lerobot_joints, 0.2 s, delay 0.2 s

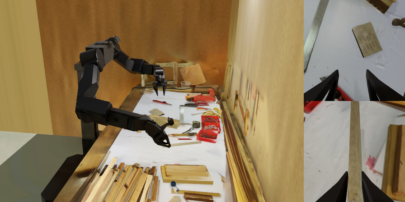R joints -17 58 13 -67 -56 31 42, 469 -509 94, 61 21 -77, 33 -94 0, 23. L joints 30 -51 -40 101 60 -39 -66, 369 212 115, 14 -45 -88, -95 -31 1, 46. Camera 539 -1823 807, -11 93 -34, 99 12 0
{"right_j1.pos": -16.5, "right_j2.pos": 58.1, "right_j3.pos": 13.3, "right_j4.pos": -66.5, "right_j5.pos": -55.8, "right_j6.pos": 31.4, "right_j7.pos": 42.2, "right_grip.pos": 23, "left_j1.pos": 29.9, "left_j2.pos": -51.2, "left_j3.pos": -40.3, "left_j4.pos": 101.3, "left_j5.pos": 59.6, "left_j6.pos": -38.8, "left_j7.pos": -66.1, "left_grip.pos": 46}

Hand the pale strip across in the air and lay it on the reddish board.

{"right_j1.pos": -20.6, "right_j2.pos": 58.6, "right_j3.pos": 13.0, "right_j4.pos": -54.7, "right_j5.pos": -54.8, "right_j6.pos": 31.7, "right_j7.pos": 40.5, "right_grip.pos": 0, "left_j1.pos": 29.9, "left_j2.pos": -51.2, "left_j3.pos": -40.3, "left_j4.pos": 101.3, "left_j5.pos": 59.6, "left_j6.pos": -38.8, "left_j7.pos": -66.1, "left_grip.pos": 46}
